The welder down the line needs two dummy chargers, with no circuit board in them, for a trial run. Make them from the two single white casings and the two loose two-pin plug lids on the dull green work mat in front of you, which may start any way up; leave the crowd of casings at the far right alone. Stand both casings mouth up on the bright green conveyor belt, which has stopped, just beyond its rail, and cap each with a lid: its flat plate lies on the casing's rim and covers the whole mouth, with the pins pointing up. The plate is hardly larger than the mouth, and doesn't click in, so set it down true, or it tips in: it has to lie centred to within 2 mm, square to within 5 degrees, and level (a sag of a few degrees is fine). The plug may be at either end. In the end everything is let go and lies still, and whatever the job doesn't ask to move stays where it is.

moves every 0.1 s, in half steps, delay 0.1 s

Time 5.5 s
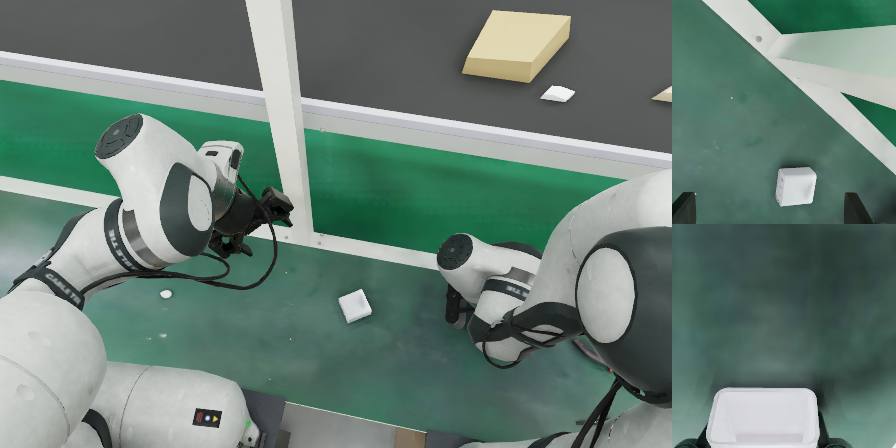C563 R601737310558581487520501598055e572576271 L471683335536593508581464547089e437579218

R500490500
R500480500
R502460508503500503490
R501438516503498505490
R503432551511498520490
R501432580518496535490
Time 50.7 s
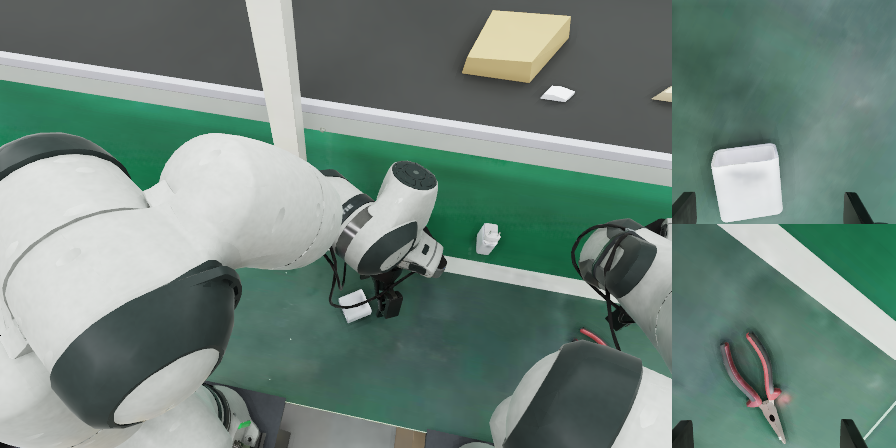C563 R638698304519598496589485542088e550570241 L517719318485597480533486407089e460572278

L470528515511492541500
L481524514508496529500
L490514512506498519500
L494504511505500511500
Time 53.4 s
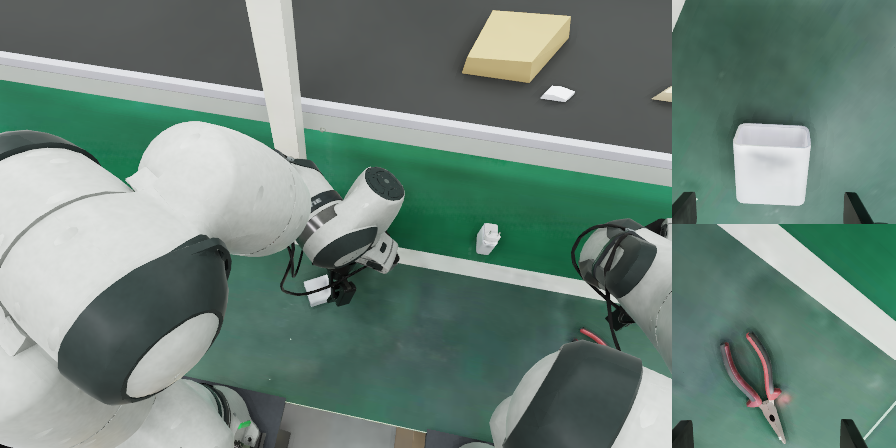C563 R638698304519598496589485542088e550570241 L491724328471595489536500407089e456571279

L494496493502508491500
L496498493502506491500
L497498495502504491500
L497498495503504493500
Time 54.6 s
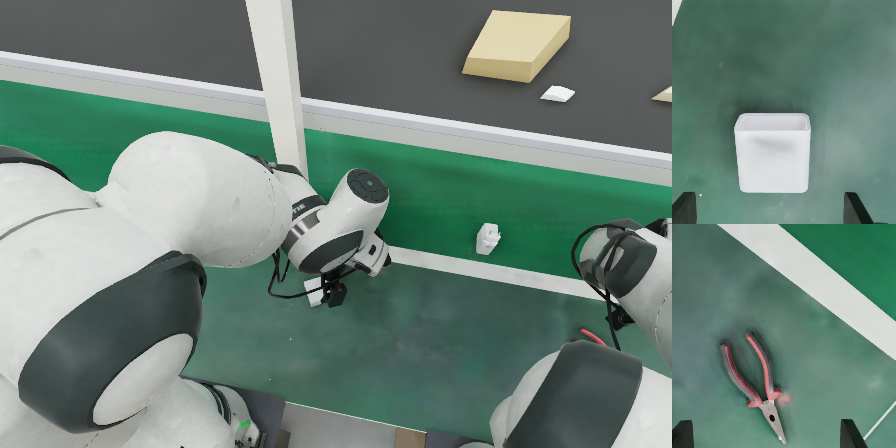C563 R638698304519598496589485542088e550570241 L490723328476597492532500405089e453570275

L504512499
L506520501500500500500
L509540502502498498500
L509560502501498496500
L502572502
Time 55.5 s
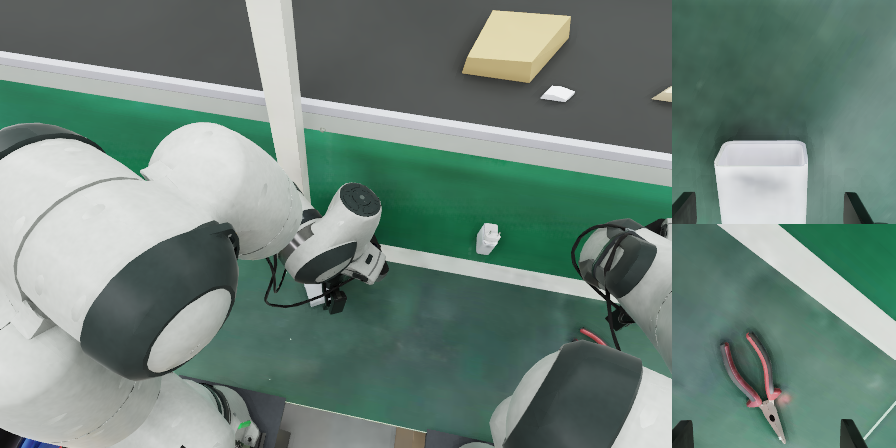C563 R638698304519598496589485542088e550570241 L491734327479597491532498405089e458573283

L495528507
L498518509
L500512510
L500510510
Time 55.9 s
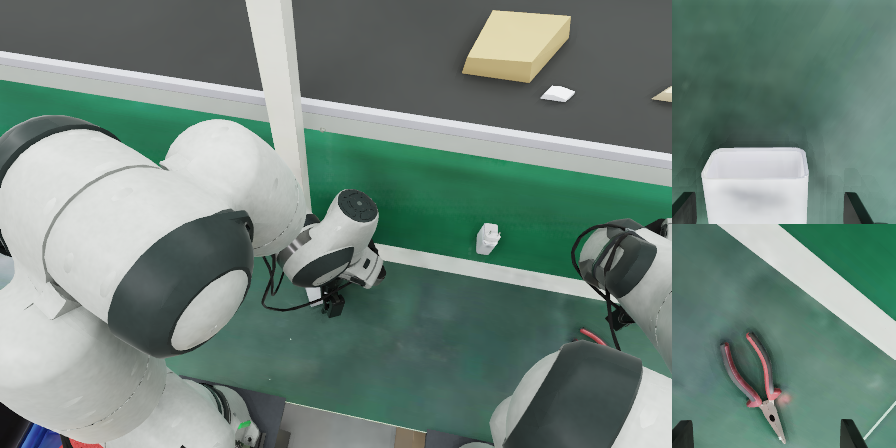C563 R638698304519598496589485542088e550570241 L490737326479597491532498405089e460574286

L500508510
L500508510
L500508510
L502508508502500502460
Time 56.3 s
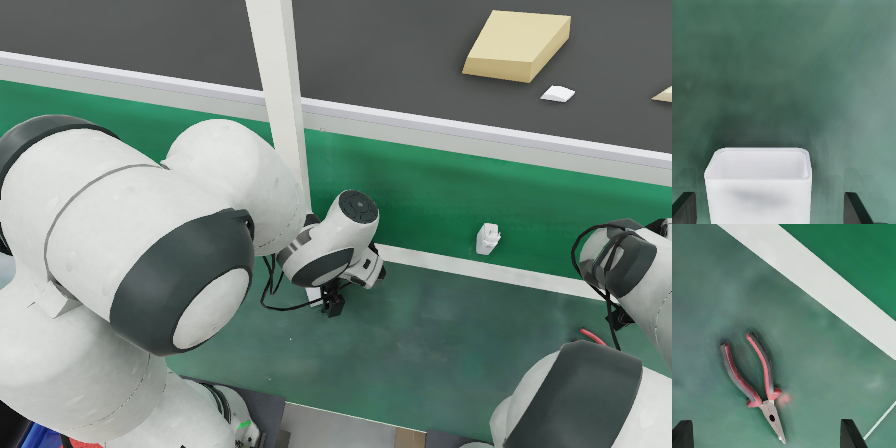C563 R638698304519598496589485542088e550570241 L490737327479597492532499405089e460575286

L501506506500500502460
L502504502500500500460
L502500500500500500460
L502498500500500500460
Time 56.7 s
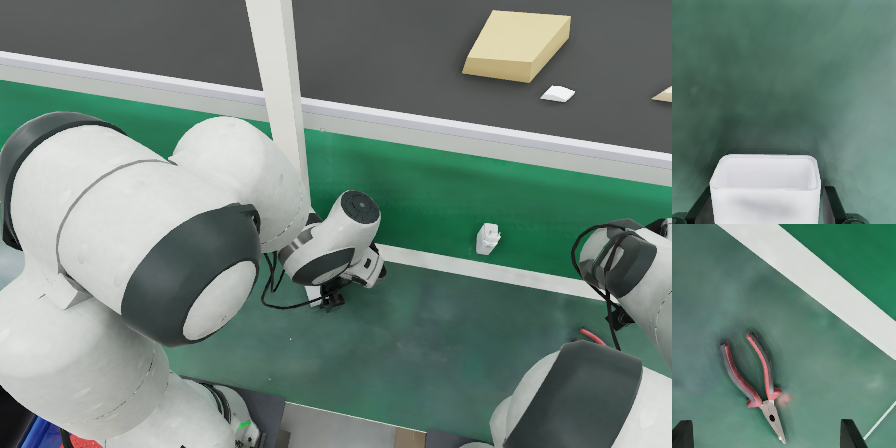C563 R638698304519598496589485542088e550570241 L490738328478597492533500405062e461575288

L500496498500500500460
L500498498500500500460
L500498498500500500460
L500498498500500500460
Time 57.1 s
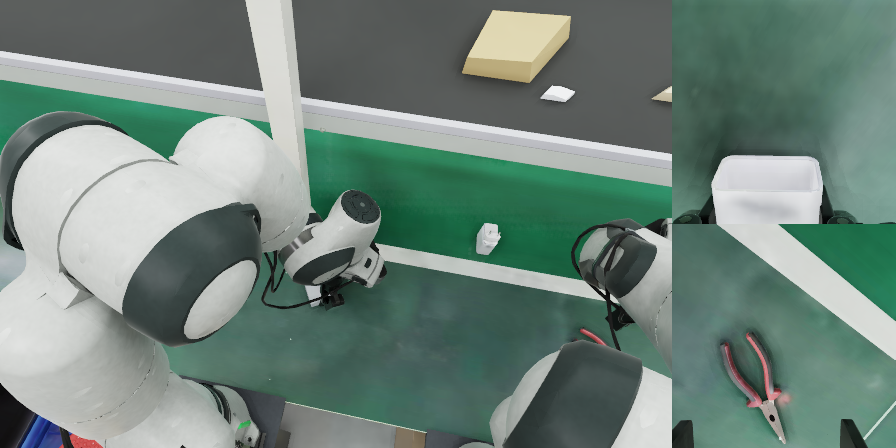C563 R638698304519598496589485542088e550570241 L490738328478597492533500405056e461575288

hold
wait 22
L500490500
L500482500
L498460498498504498490
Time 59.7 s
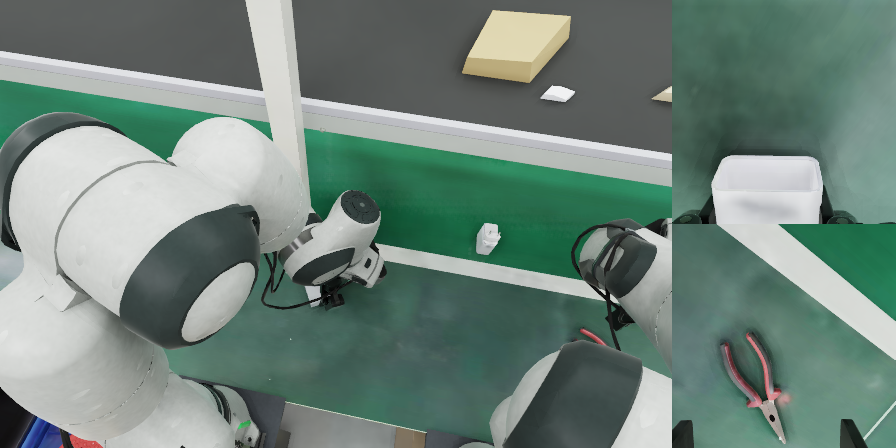C563 R638698304519598496589485542088e550570241 L490738328478597492533500406056e460575287

L493442495495508497490
L479440490492522490490
L468442485488532482490
L448460479484544475490
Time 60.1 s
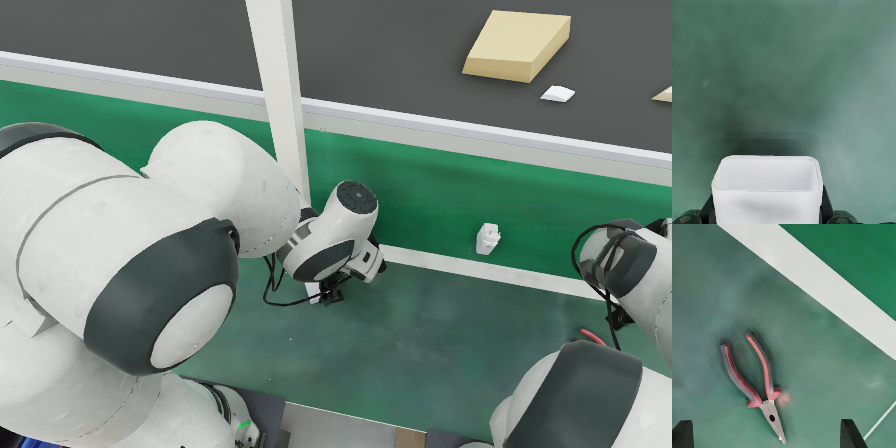C563 R638698304519598496589485542088e550570241 L490732327481598491529497404056e456572282

L434474478481552469490
L425484484484554465490
L423490492487552460490
L415492504490546455490
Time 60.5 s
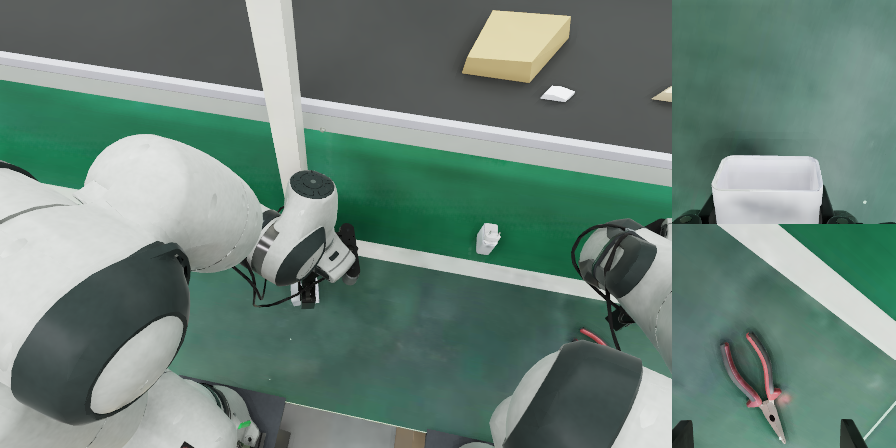C563 R638698304519598496589485542088e550570241 L482728324493598483506484402056e449569274

L411492515494540454490
L396490537498526451490
L383488554497514449490
L374486579495492450490
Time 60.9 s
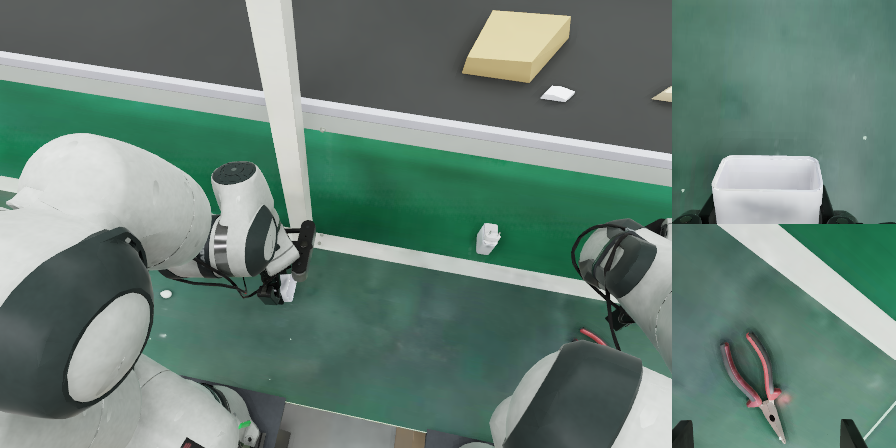C563 R638698304519598496589485542088e550570241 L468727325514597479486481403056e442568272

L371484604494476452490
L376488634492462455490
L377498650491454459490
L384512663493452457490
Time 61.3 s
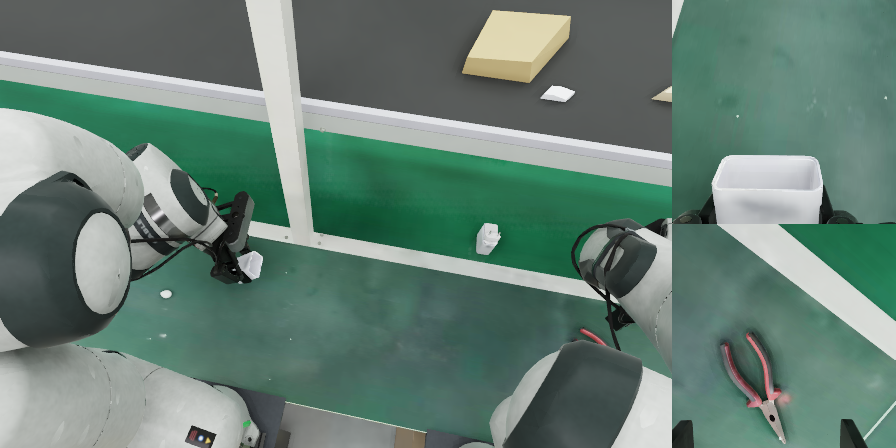C563 R638698304519598496589485542088e550570241 L451722338543589482496482402056e436570277

L390524670494452454490
L402536671501456449490
L410544669510462443490
L426550656520470442490
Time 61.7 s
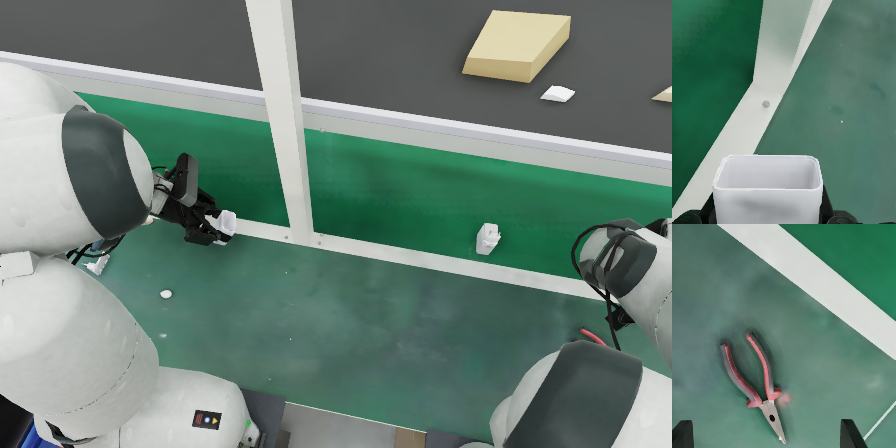C563 R638698304519598496589485542088e550570241 L439718361568573499520481404056e433577296

L439554642528478441490
L457554622533484446490
L468552605536488451490
L476548585534492460490
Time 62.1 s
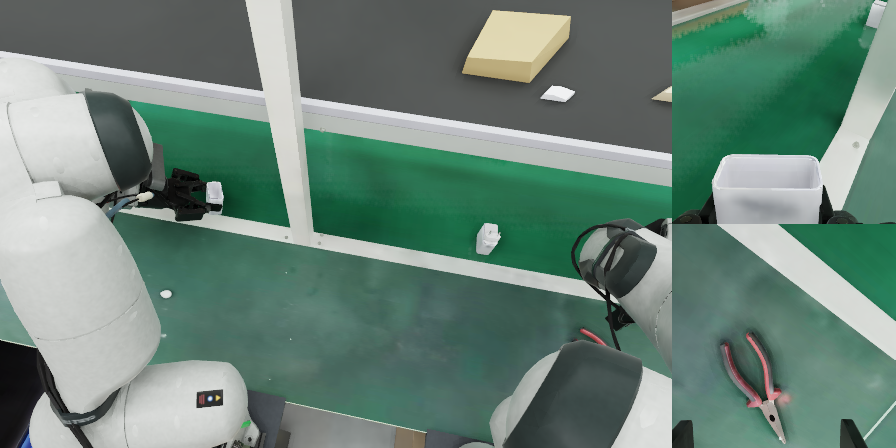C563 R638698304519598496589485542088e550570241 L432720381585549520529488405056e424591314

L481542570531494464490
L483536551523496474490
L485532536517498482490
L486528519510500490490e454548514
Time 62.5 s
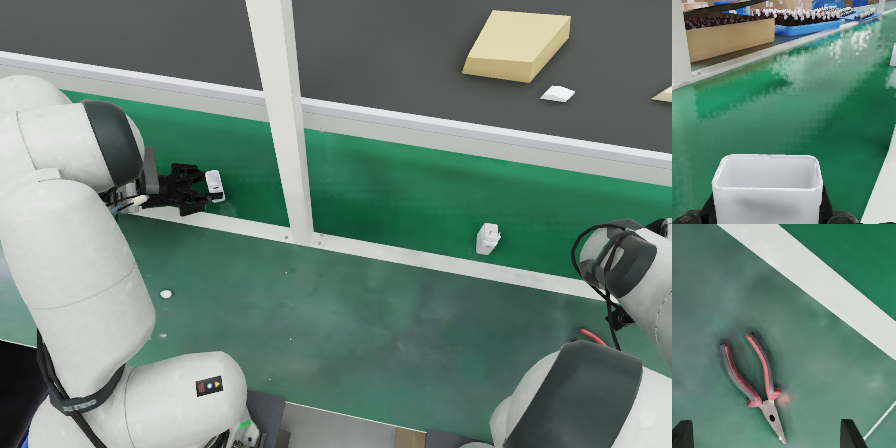C563 R638698304519598496589485542088e550570241 L430723391590531530532497405056e416602322

L488524511507502492490e463534508
L489520505503500495490
L488522501
L489524496
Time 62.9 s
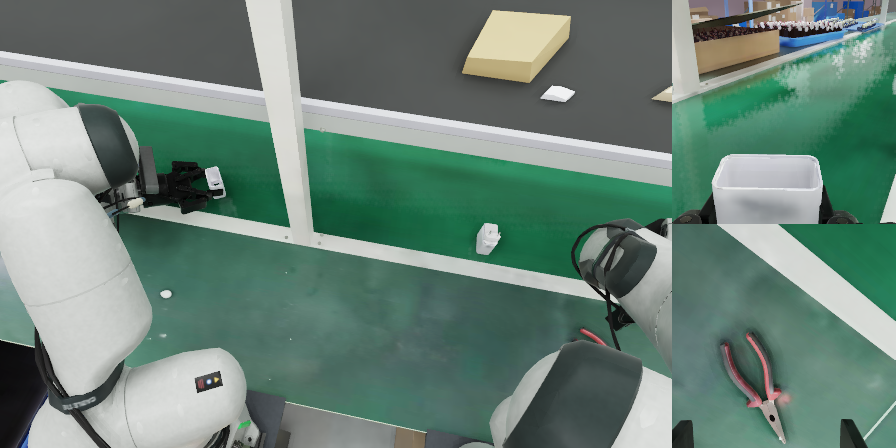C563 R638698304519598496589485542088e550570241 L430723393591527532533500406056e413605323

L491524496
L491524496
L493520495
L495512495
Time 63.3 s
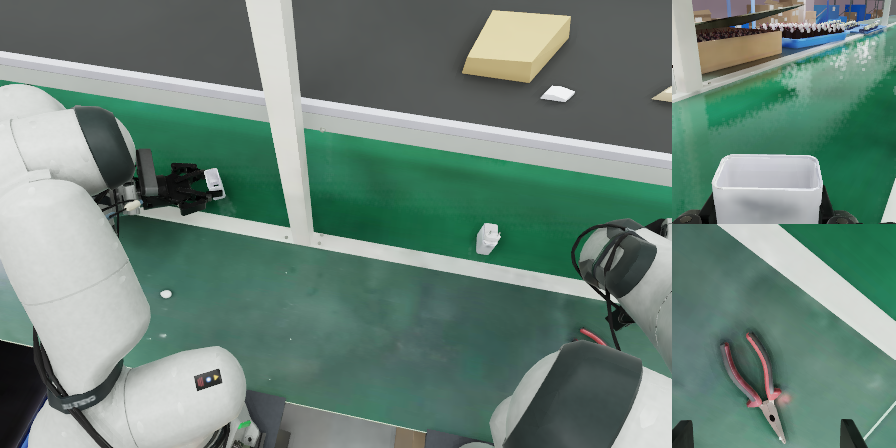C563 R638698304519598496589485542088e550570241 L429725393591526532534500406056e411606323

L500504498
hold
L502494500
L502494498
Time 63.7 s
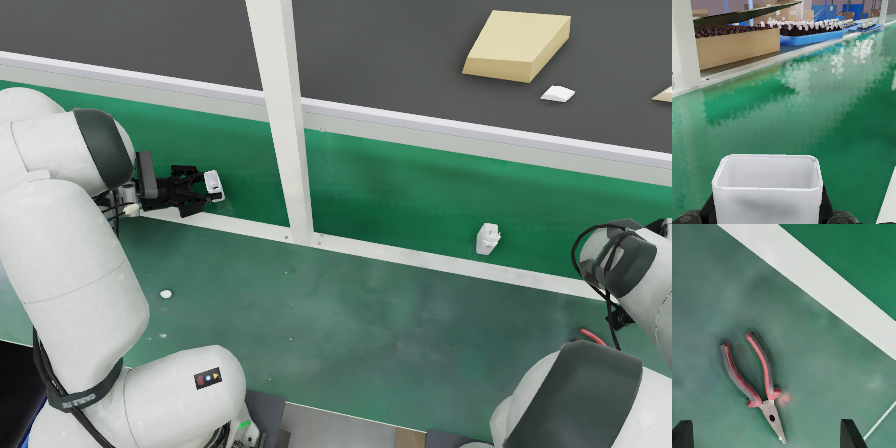C563 R638698304519598496589485542088e550570241 L429727393591526531533500405056e410608324

L502496498
L502496498
L502496498
L502496498
L502496498
L502496498
L502496498
L502496498
L502496498
L502496498
L502498498
hold
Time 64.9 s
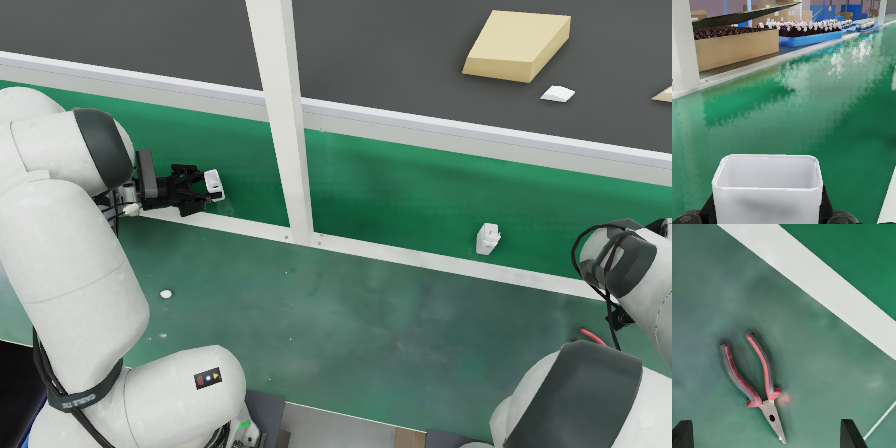C563 R638698304519598496589485542088e550570241 L429726393591526531532500405056e410608323

hold
hold
hold
hold
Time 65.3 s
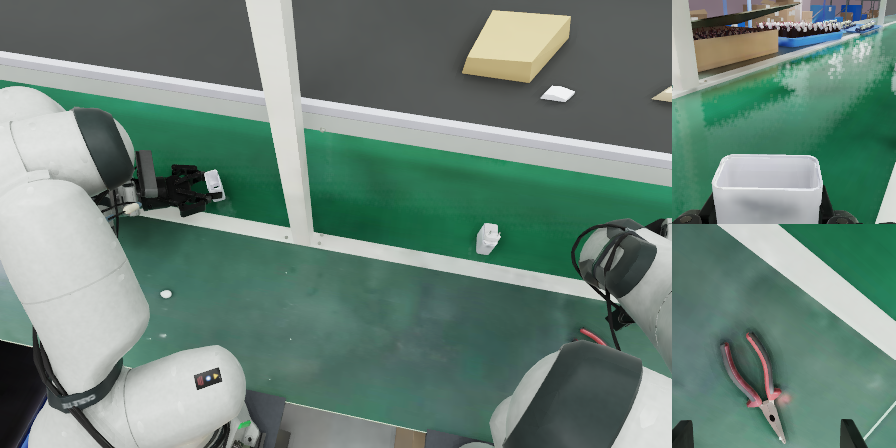C563 R638698304519598496589485542088e550570241 L429726393591526531532499405056e410608323

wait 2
L498506500502500498490
L498512500
L498526500501500496490
L498540500503500493490
L498546502502500491490
L497546507505500493490
L494536511507500492490e465546510
L493526516509500494490e464538506
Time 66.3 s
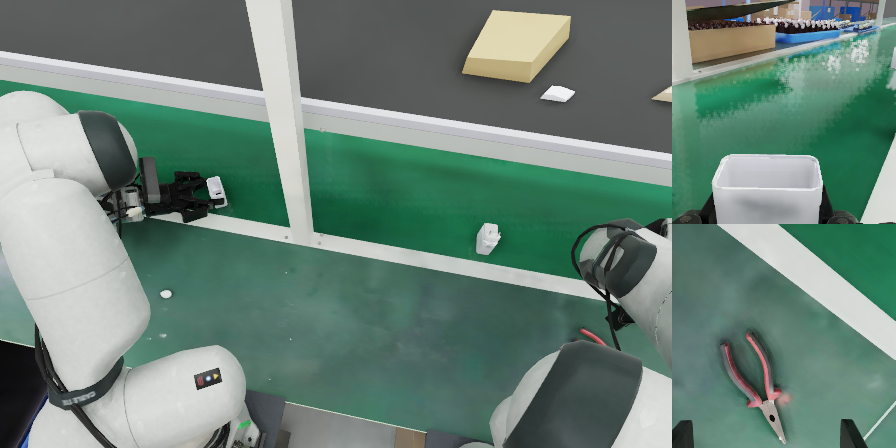C563 R638698304519598496589485542088e550570241 L430731391592526530532496405056e410610325

L494518518509500494490
L493514514507500496490
L494514511508502498490
L496514511508502498490
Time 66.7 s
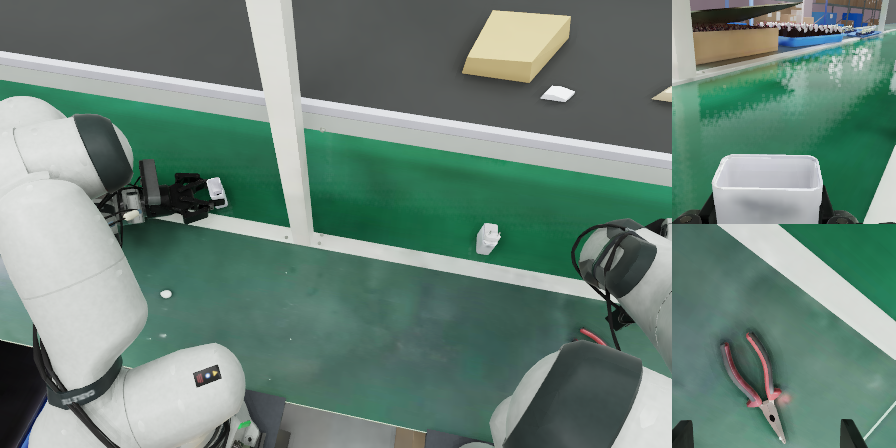C563 R638698304519598496589485542088e550570241 L429732392592524531533496406056e408612325

L496514511508502498490
L496514509506502499490
L495512505
L497508503
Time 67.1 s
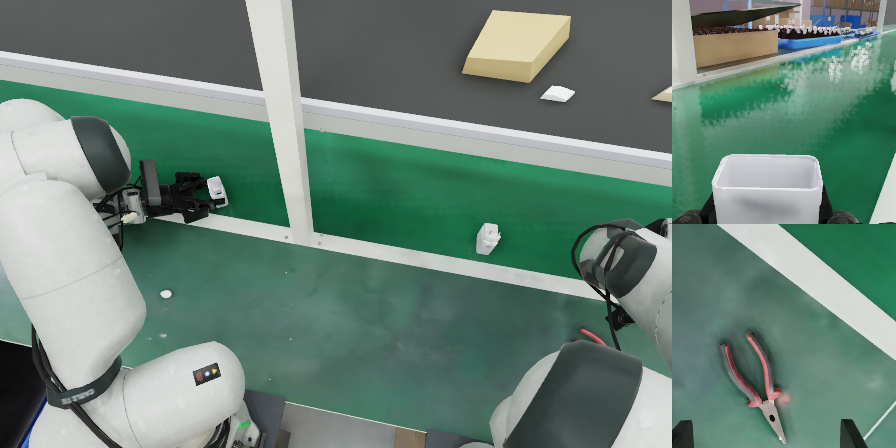C563 R638698304519598496589485542088e550570241 L429733393592522531532498405056e406614325

hold
hold
hold
hold
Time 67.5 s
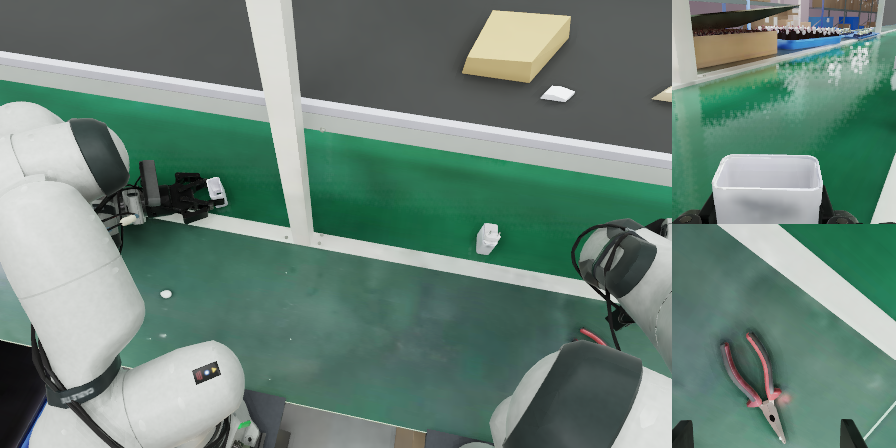C563 R638698304519598496589485542088e550570241 L429733393593522531532499405056e405615325

hold
L502500500498500500534
L502500500498500500534
L502500500498500500534
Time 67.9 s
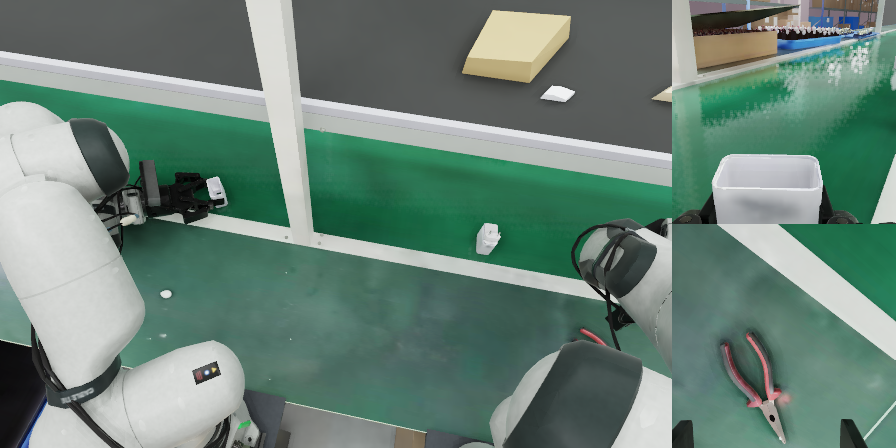C563 R638698304519598496589485542088e550570241 L429733393593522531532499405059e405615325

L502500500498500500527
L495496497498500500517
L487490495498500500508
L466478487e479482480
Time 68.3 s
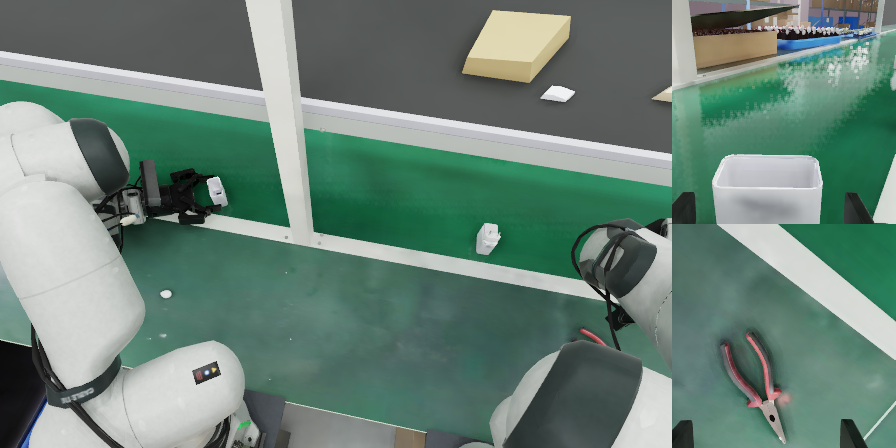C563 R638698304519598496589485542088e550570241 L429733393593522531532499405089e405615325

L446466479494498501500e473476471
L426456471479494498500
L419446465466492495500
L419448458445488494483
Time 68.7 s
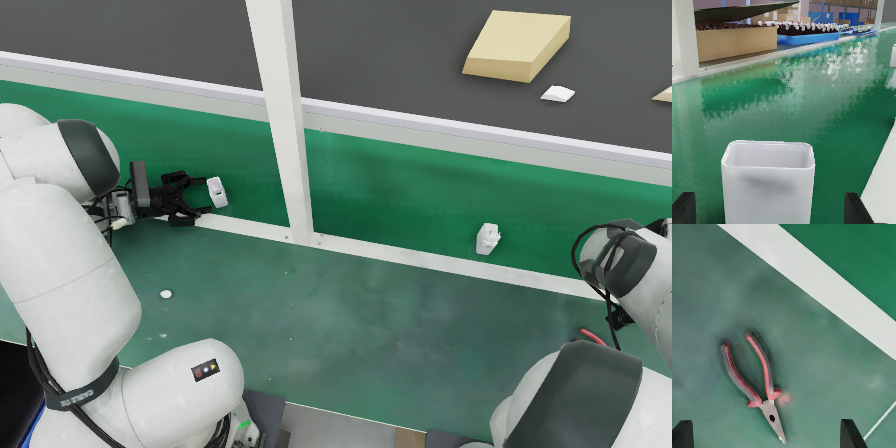C563 R638698304519598496589485542088e550570241 L422732390592524530532495406089e403614323

L424452453431486493483
L428458452423482492485
L434460451418480491495
L436464453415478494500
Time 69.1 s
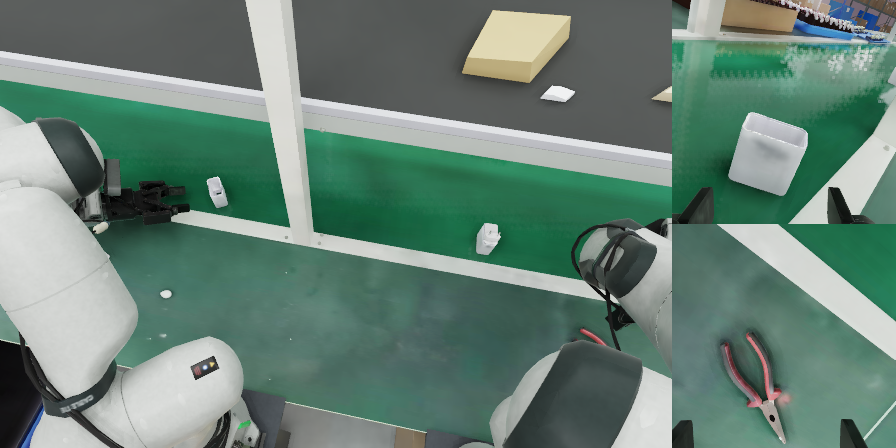C563 R638698304519598496589485542088e550570241 L409728384591532528539464415072e401609319

L436466453415478494500
L437468456413476497500
L436468461416474498500
L437470463416472500500e505478487
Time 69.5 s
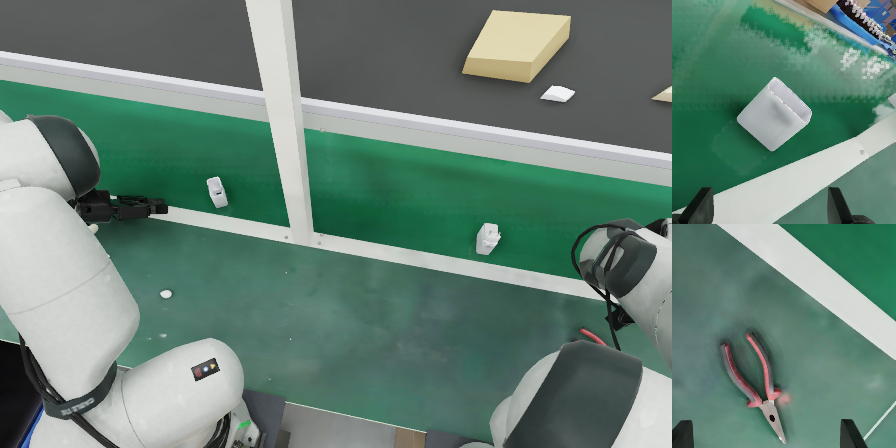C563 R638698304519598496589485542088e550570241 L398726378588542523547433443072e402606318

L437472463416470500500e505480487
L435474463416466502500
L433476464417464504500
L434480461420464507500
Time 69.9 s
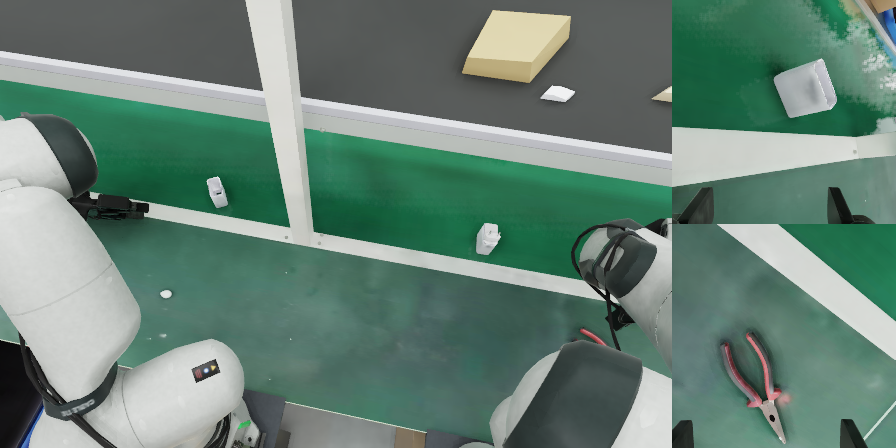C563 R638698304519598496589485542088e550570241 L388724372584552516554417484072e402604317

L436480461420462507500
L440482460420460509500
L440484458421460511500
L441488454423458513500
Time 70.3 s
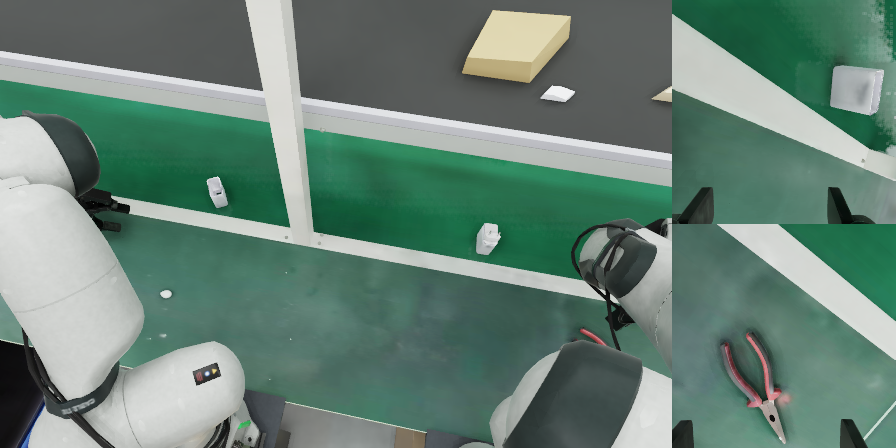C563 R638698304519598496589485542088e550570241 L377723367578562509557423528072e404604317

L440492450425458514500
L439496446426456516500
L438502442426454518500
L440506440429454520500e504508509
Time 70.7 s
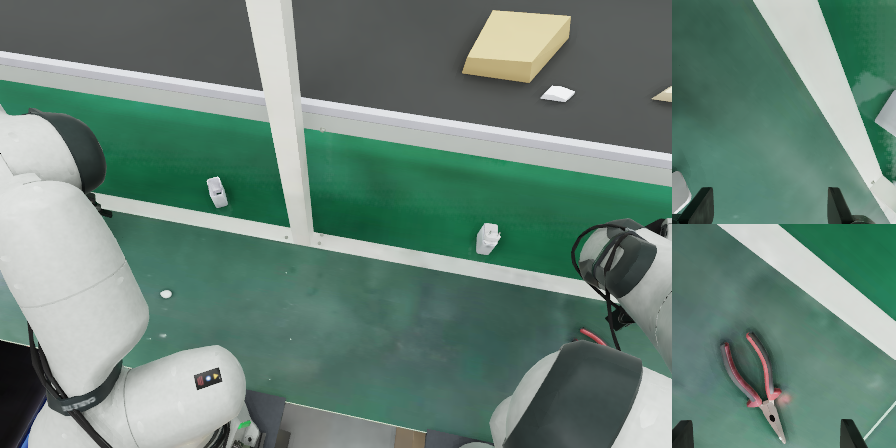C563 R638698304519598496589485542088e550570241 L368722360571570501552446566072e405603318

L442508439433456521500e504508509
L446510442441458521500
L449510446447462520500
L457510452455466520500
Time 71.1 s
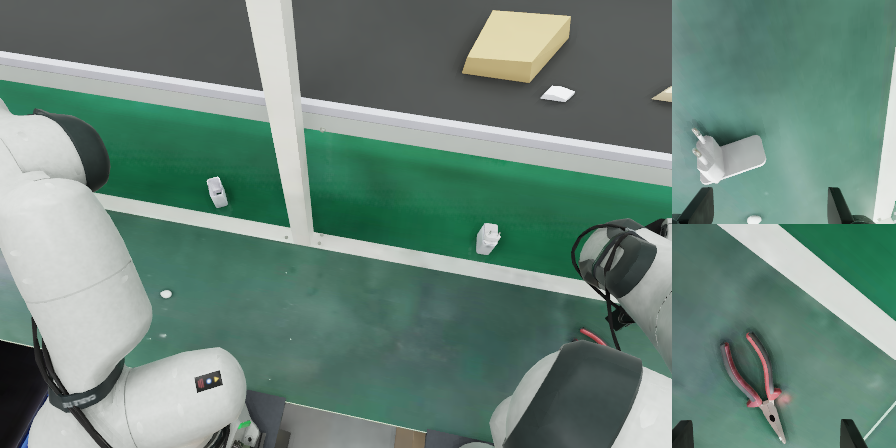C563 R638698304519598496589485542088e550570241 L360723351565575492539476589072e406604319

L462510457461472519500
L473508469470480515500
L483506477480486511500
L489504486487490507500
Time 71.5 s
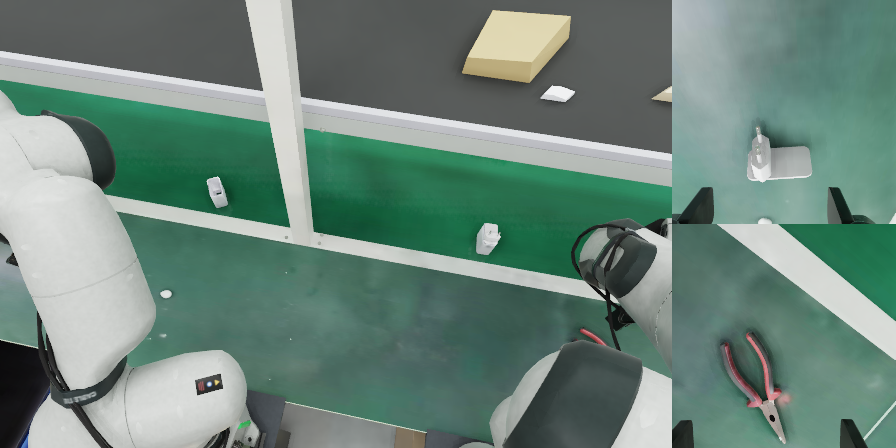C563 R638698304519598496589485542088e550570241 L355724345561578486527496596072e407605320

L492502490493494504500
L494502491
L494500493
L494500493
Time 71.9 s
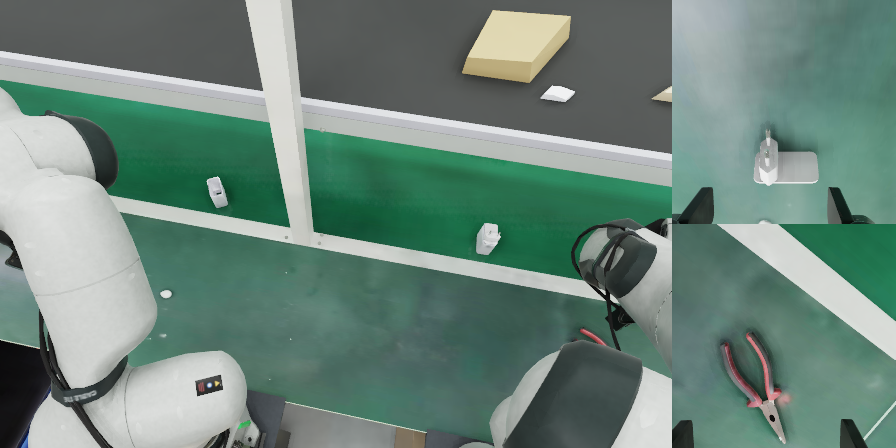C563 R638698304519598496589485542088e550570241 L354724344560579485524499597072e408605321

L495500495
L495500495
L497500497
hold
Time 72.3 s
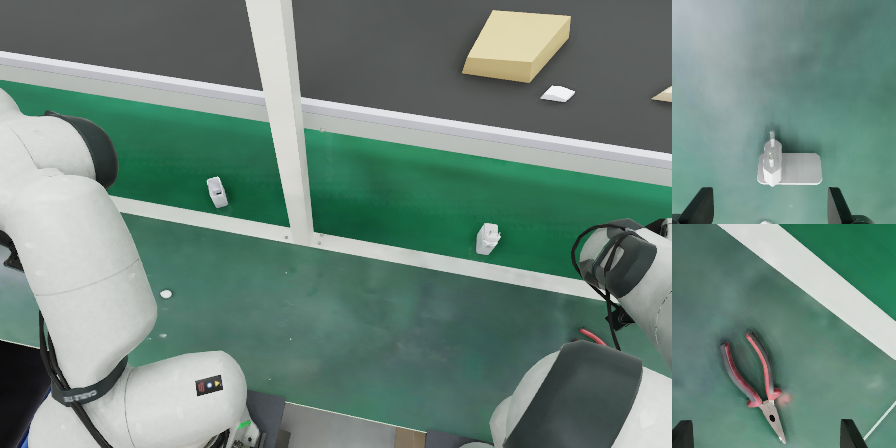C563 R638698304519598496589485542088e550570241 L354724344560579485524500597072e408606321

hold
hold
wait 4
L502508498500500500472
L503518497500500500472
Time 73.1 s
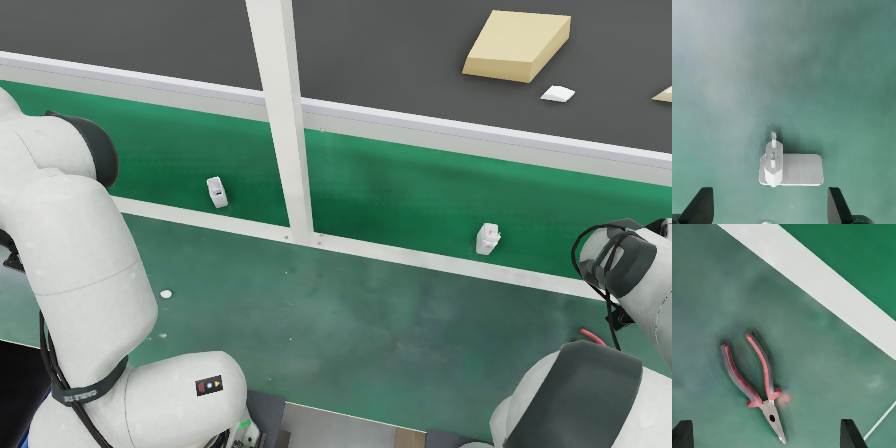C563 R638698304519598496589485542088e550570241 L354724344559579485524501597071e408606321

L513540495500500500474
L525558492502500500484
L533562493502498500494
L540558497
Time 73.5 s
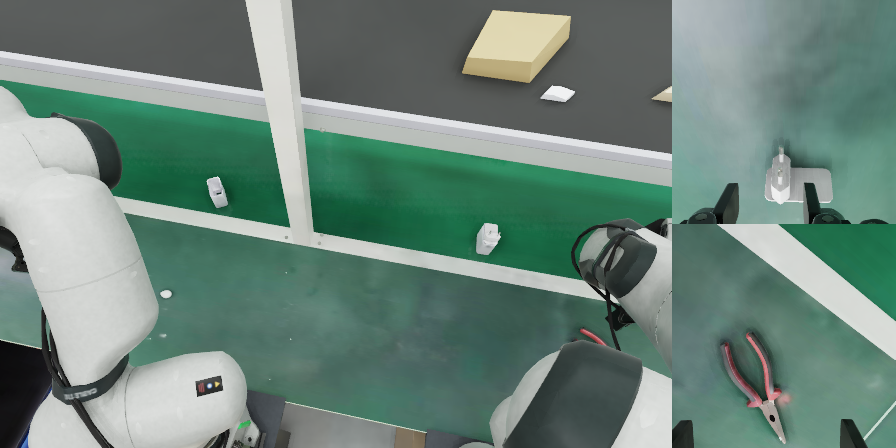C563 R638698304519598496589485542088e550570241 L354729342558580483524503597044e408607322

L535540502507498496500
L530526506509498496500
L520512508509500496500
L516506507509500496500
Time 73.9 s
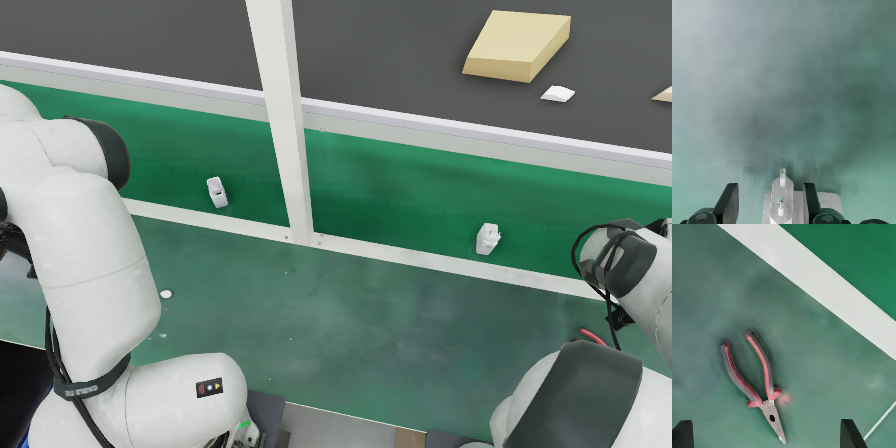C563 R638698304519598496589485542088e550570241 L357735341558579482524505597044e409609324

L512504510509500496500
L512504510509500496500
L512504510509498496500
L512504510509498496500
L512502508507498496500
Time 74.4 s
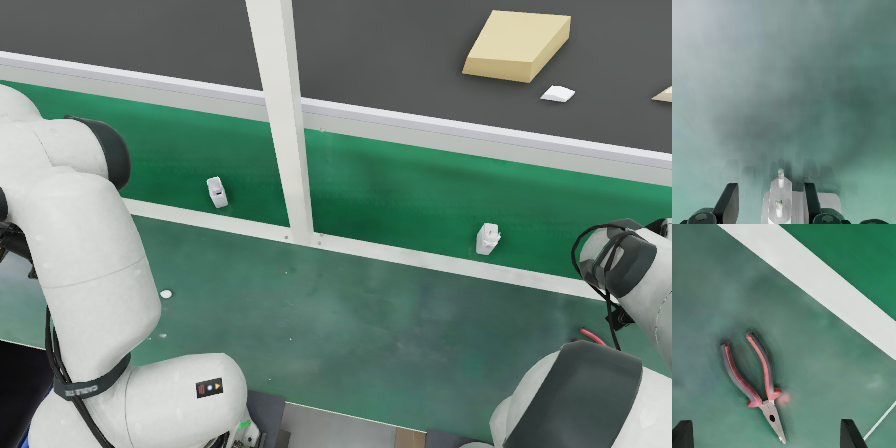C563 R638698304519598496589485542088e550570241 L358735341558579482524504597044e409609324

L509502504506500499500
L505498503
L503496503
L500492502
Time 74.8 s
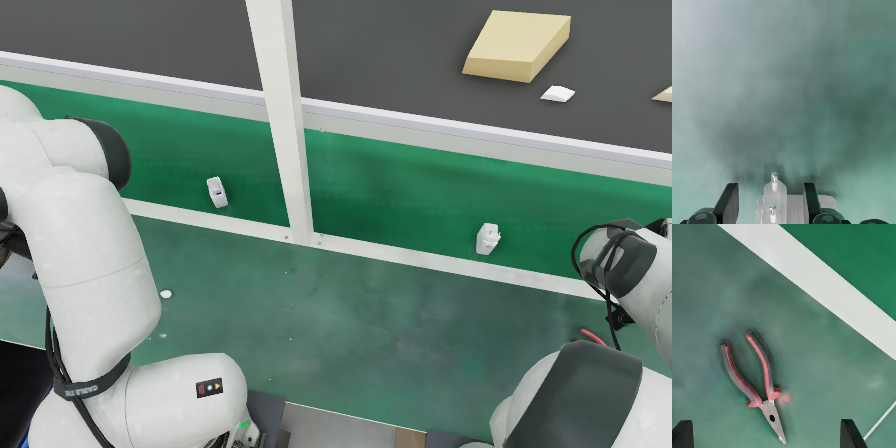C563 R638698304519598496589485542088e550570241 L359736342559579484524502597044e409609324

L500492502
L500494502
hold
hold
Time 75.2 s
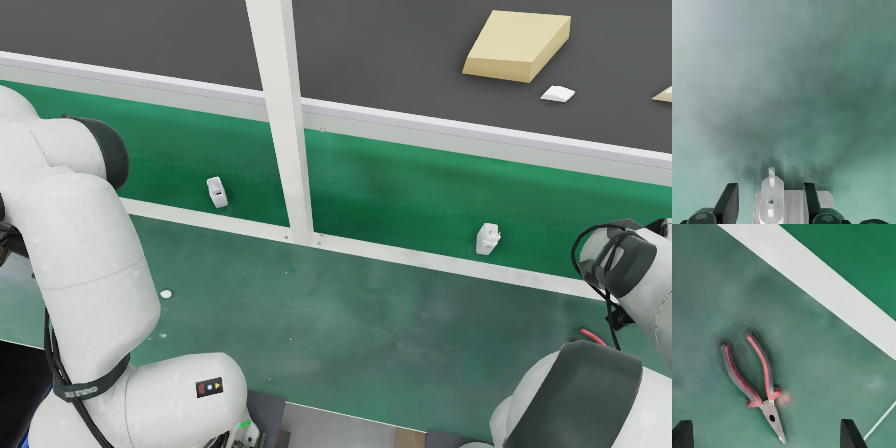C563 R638698304519598496589485542088e550570241 L359735342559579485524500597044e409608323

hold
hold
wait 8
L499500496500500500460
L499500496500500500460
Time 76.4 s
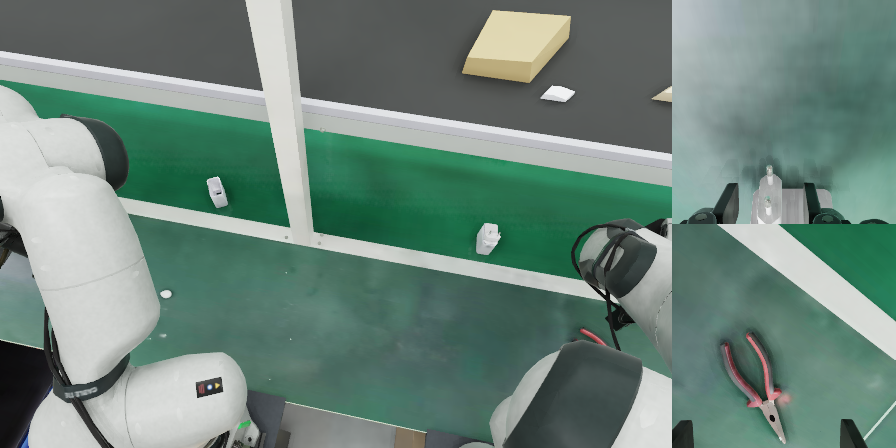C563 R638698304519598496589485542088e550570241 L359735342559579486524500597043e409608323

L499500496500500500460
L500500498500500500469
L500500498500500500478
L500500498500500500486
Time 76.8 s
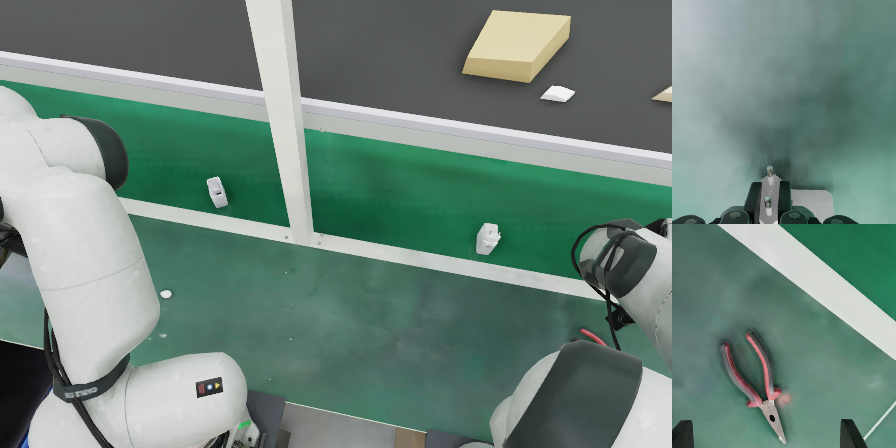C563 R638698304519598496589485542088e550570241 L359735342559579486524500597014e409608323

L500500498500500500486
L500500498500500500486
L500490498
L500482498
L502460502502502500490
L505440505505506497490
L520432518519516494490
L535430527530528487490
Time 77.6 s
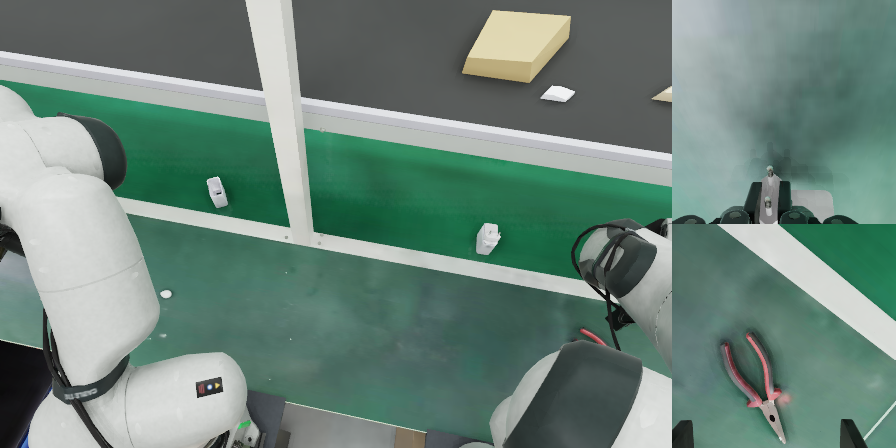C563 R638698304519598496589485542088e550570241 L358733342558580485525499597014e409606322

L553444537546542484490
L567458545553552480490
L575472551561558480490
L576478555566558481490
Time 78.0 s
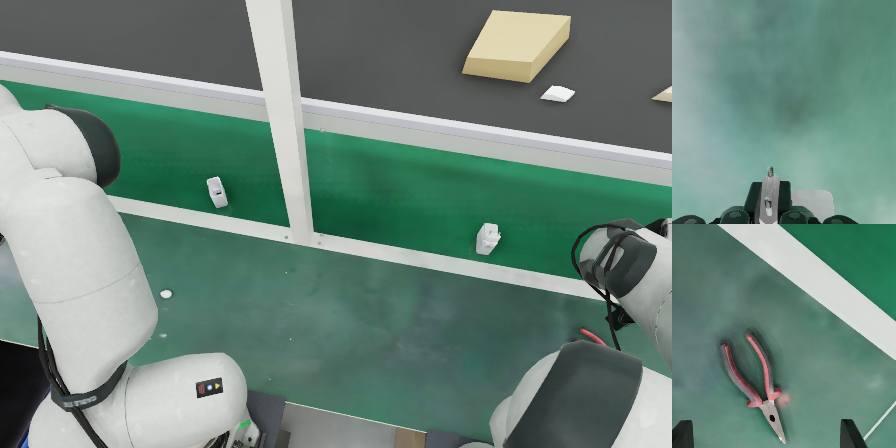C563 R638698304519598496589485542088e550570241 L363726347560579490544478587014e411601319

L572482558568558483490
L566482559572556484490
L565482562573554486490e493468467
L563482562575552488490
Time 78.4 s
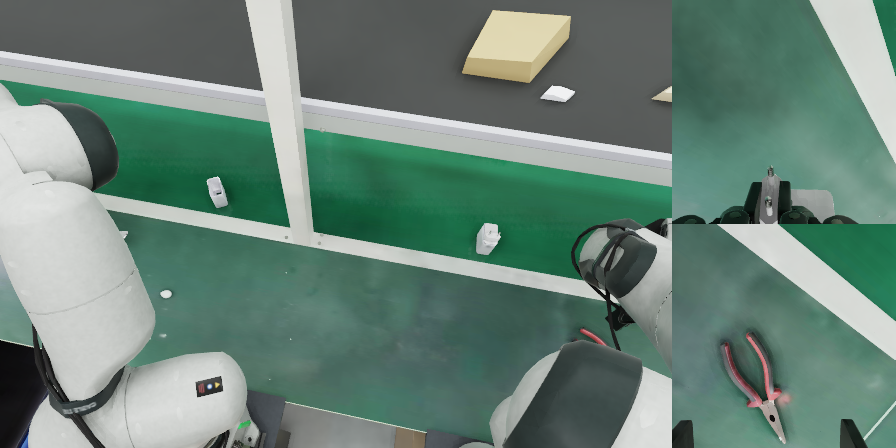C563 R638698304519598496589485542088e550570241 L373724355564576494565450558014e412597316

L563480562576552490490
L562480560576552490490
L562482560576550492490
L564484560574550494490
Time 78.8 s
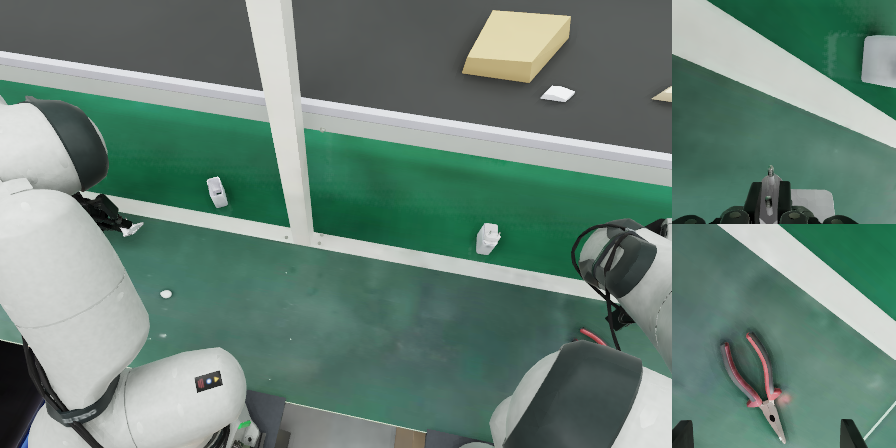C563 R638698304519598496589485542088e550570241 L382723363568574502572433516014e411594313

L564484560575550496490
L564484558575550498490
L564484558575548498490
L562484558576548500490
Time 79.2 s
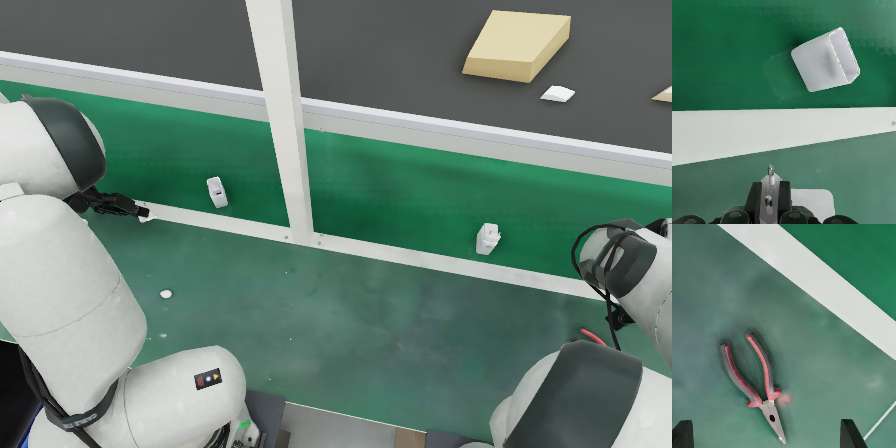C563 R638698304519598496589485542088e550570241 L390722371570571509569434471014e412592311

L561486556576546502490
L560486557577546504490
L559486553575542504490
L556486551573540505490
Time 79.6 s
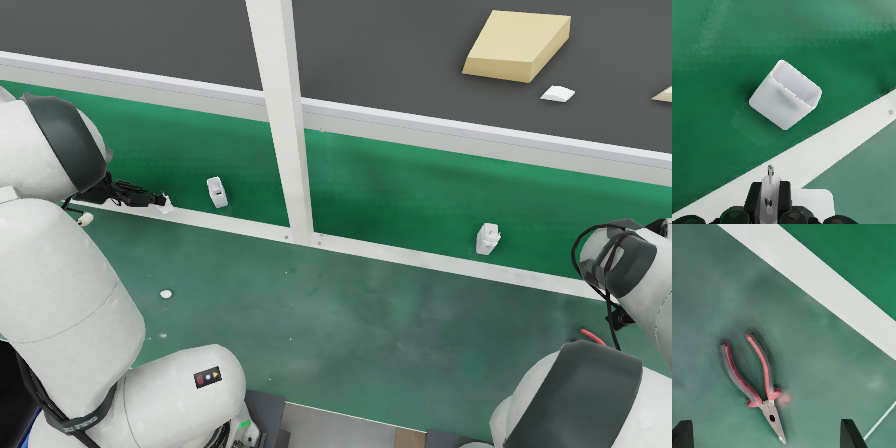C563 R638698304519598496589485542088e550570241 L399721380573567515557454432014e413591310

L551488546566536504490
L546488543561532505490
L539490537552526505490
L534490533544522505490
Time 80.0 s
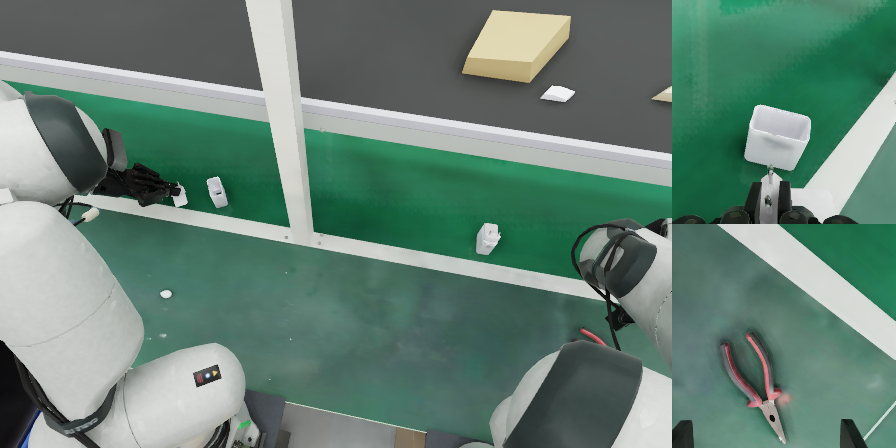C563 R638698304519598496589485542088e550570241 L407720386574563521541481411014e414590310

L524490525533514503490
L516490519525508501490
L509492512516502499490
L504492509510498498490
